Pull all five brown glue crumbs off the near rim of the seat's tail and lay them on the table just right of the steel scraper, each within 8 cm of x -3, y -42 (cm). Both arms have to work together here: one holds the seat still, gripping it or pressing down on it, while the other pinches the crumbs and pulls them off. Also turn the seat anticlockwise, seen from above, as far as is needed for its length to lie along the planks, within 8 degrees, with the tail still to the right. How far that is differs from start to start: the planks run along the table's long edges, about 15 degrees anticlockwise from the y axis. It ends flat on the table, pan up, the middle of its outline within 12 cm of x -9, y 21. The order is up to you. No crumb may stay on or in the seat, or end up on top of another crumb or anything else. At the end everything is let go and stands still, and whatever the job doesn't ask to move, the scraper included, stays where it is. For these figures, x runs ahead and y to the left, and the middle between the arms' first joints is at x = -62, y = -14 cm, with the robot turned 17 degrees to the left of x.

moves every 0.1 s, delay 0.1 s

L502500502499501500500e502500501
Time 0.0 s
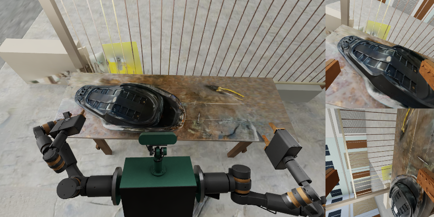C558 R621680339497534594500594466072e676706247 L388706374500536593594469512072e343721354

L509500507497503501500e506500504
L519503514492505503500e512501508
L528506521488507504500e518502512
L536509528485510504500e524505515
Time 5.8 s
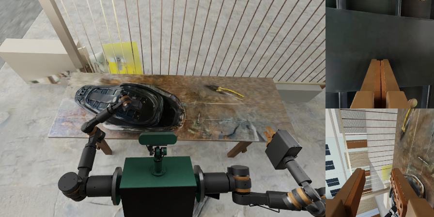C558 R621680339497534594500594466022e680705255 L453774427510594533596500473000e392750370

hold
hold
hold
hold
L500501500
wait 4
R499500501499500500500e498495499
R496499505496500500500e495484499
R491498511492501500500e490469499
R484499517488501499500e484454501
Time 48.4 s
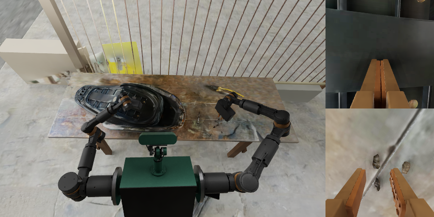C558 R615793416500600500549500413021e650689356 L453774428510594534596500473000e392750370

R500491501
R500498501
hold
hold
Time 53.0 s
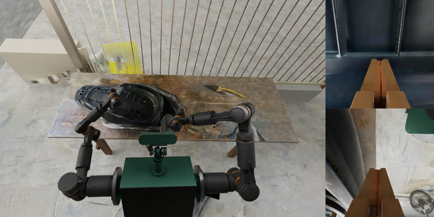C558 R499768371463593506501507400000e581653344 L433771410502599510596500473000e383748369

R505503506499499500500 L495499494
R508500509498498500500 L501499496
R509498510498498501500 L503499496
R509498510498498501500 L503498496
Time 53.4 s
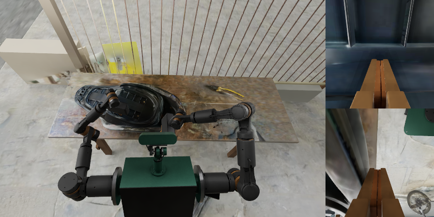C558 R502769374463593502505505400000e585656348 L431770408502600508596500473000e382748369

R509497511 L503498498
R509497512499499502500 L504498499
R509499512499498501500e517509511 L504499499
R509500511 L504500499
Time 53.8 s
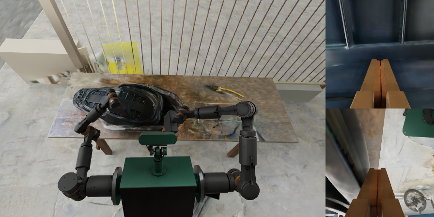C558 R506769378462592499508503400000e591658352 L433770407502600509596500473000e383748369

R508500511500499500500 L504500499
R508500511500498500500 L504500499
R508500512 L504500499
R508500512500498501500 L504500499
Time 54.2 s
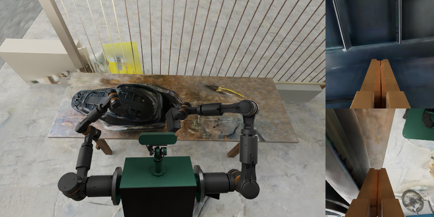C558 R509769382462592498510502401000e595661355 L435769407502600509596500473000e384748369

R508500512 L504501499
R507500512500499500500 L504501499
R507500512500498500500 L504500499
R507500512 L504500499
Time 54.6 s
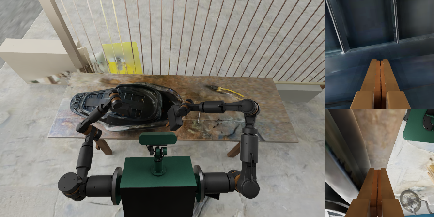C558 R512769386462592497514503401000e598664358 L436770407502600509596500473000e385748370

R507499513500499500500 L504500500
R507499513500498500500 L504500500
R506500512 L504500499
R506500513500499500500 L504501499
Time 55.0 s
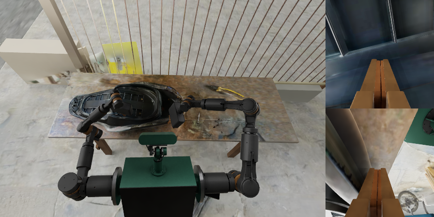C558 R515769392462592496516502401000e602667361 L438769406502600508596500473000e387747370

R506500513500498500500 L504501500
R506500513 L505500500
R506500513500498500500 L505500500
R506500513 L504500500
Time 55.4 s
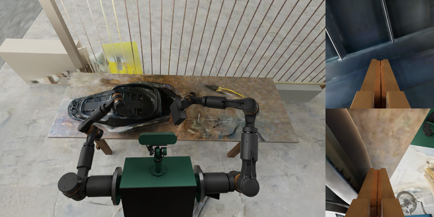C558 R518769397462593494520502402000e603670363 L440770407502600508596500473000e388747370

R502498505 L502498502
R500496497 L501497505
R500492494 L501493507
R500489494 L500489507
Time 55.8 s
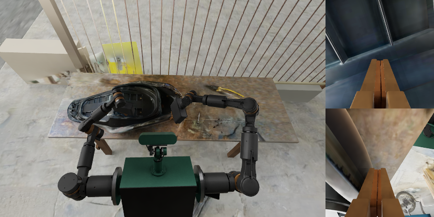C558 R518768398462592495520502402000e604671363 L440769408502600508596500473000e389746371

R500487496e498488491 L500487505
R500487497e497488491 L501487504
R500486499501500500536 L501486504501500500536
R500486498500499500536 L500486503501500500536
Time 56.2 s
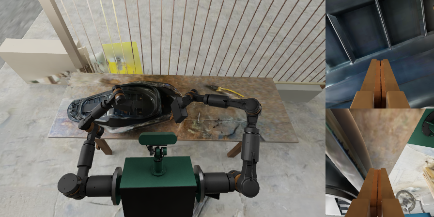C558 R518762396462592495520503402007e604667360 L441763410502600508596500473007e390741372

R500491499500500500529 L500491502500500500529
R499491500500500501540 L500491501500500500540
R500488499500500500540 L500488501500500500540
R500492500500500500531e496492493 L500492501500500500531
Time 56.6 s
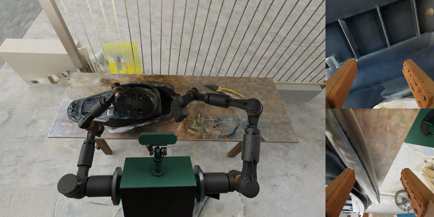C558 R518758396462592494520502402052e604665359 L441759411502600508596500474052e391738372

R499491500500500500519e495492493 L501491501500500500520
R501488500500500500508 L500488502500500500508
R500491500 L500491501
R499492500 L500492500
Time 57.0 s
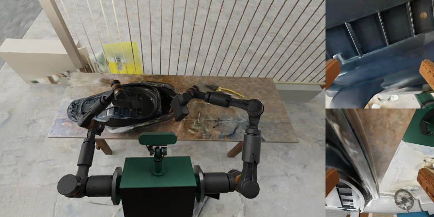C558 R518754395462592494520502402072e604662357 L441755411502600508596500474072e392734373

R500489501 L500489500
R500492501 L500492501
R500498500e497496496 L500497500
Re497497497
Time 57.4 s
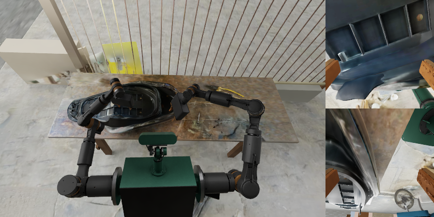C558 R518751395461592494521502402072e604662356 L441752411502600508596500474072e392732373

hold
hold
hold
hold
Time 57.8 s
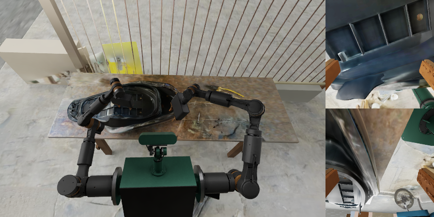C558 R518751395461592494521502402072e604661355 L441752411502600508596500474072e392732373

hold
hold
hold
hold
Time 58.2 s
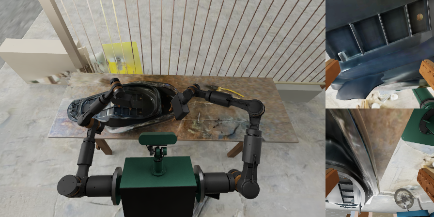C558 R518751395461592494521502402072e604661355 L441752411502600508596500474072e392732373

hold
hold
hold
hold
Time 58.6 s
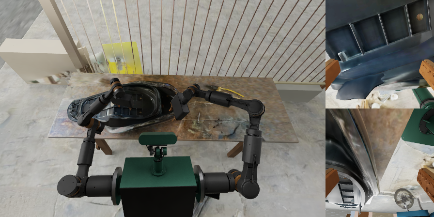C558 R518751395461592494521502402072e604661355 L441752411502600508596500474072e392732373

hold
hold
hold
hold
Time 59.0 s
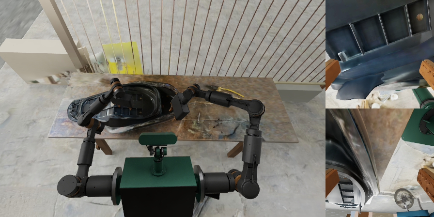C558 R518751395461592494521502402072e604661355 L441752411502600508596500474072e392732373

done
